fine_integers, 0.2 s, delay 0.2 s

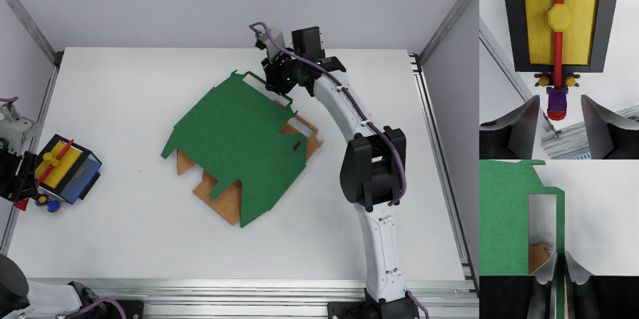R 586 -88 85, 47 57 -67, 77 -64 0, 9. L 258 471 142, 35 -17 -92, -41 -91 2, 44. Camera 1 -7 860, 42 0 -91, 1 -100 0
58604,-8767,8453,-23519,-11088,-10399,900,25755,47067,14161,29194,-6230,5841,4368

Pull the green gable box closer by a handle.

58511,-8746,8490,-23515,-11059,-10302,2970,25728,47091,14150,29211,-6228,5817,4422
